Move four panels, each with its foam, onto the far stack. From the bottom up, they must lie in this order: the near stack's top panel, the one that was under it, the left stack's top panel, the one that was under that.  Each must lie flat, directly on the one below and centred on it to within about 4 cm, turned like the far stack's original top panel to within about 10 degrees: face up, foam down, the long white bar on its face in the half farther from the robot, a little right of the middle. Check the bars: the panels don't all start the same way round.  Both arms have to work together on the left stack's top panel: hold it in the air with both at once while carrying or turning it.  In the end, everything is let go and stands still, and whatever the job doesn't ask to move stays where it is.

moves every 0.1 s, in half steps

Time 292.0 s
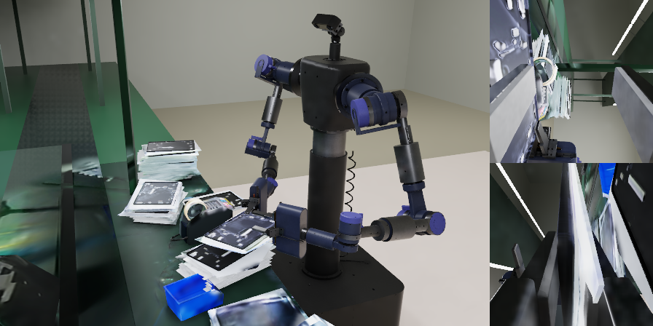C520 R501692636468500405500600500010e528686799 L509673588418503556498400502045e648673587

L612548503504496500500e583480565
L557526502e543488533
L513506500
hold
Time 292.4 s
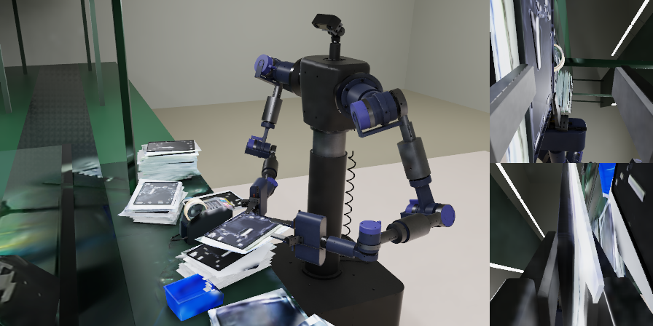C520 R501692636468500405500600500010e528686799 L521679589417503556497400500045e657671594

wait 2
L499520497e492506504
L497558497500502504500e476516508
L496562499e472518507
L496530499e486510503
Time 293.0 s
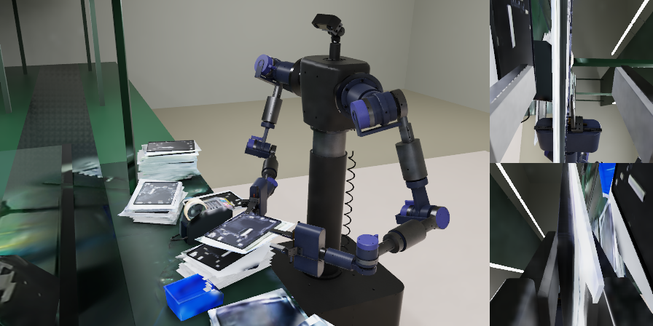C520 R501692636468500405500600500010e528686799 L520688588417501556499400500045e654674595

L498504499
hold
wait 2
L477508521e486508508
L435518561e464524523
